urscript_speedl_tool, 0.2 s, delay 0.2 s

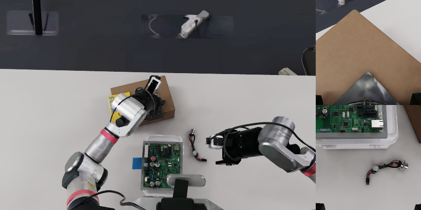R 214 994 217, -50 86 6, 6 -4 100, 88. L -35 1135 478, 32 78 53, 85 0 -52, 87. Camera 1261, -1 93 36, 100 1 0

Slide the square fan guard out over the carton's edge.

speedl(in_tool([0.000, 0.000, 0.000, 0.00, 0.00, 0.00]), a=5) # right
rq_move(0) # right
speedl(in_tool([-0.009, 0.005, -0.010, 0.00, 0.00, 0.00]), a=5) # left
rq_move(1) # left
